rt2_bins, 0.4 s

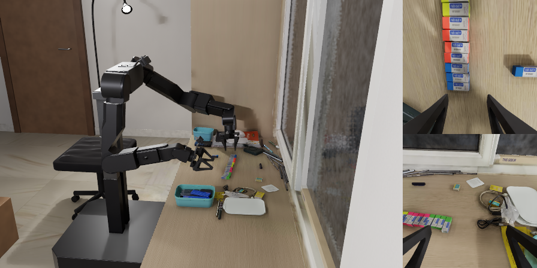R 446 -236 105, 94 -1 -34, 0 -100 3, 99. L 532 98 45, 8 -19 -98, -99 13 -10, 50. Camera 545 -1772 813, -9 94 -34, 100 9 0

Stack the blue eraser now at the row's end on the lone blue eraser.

0 128 128 128 128 128 128 3 137 129 124 128 127 127 128
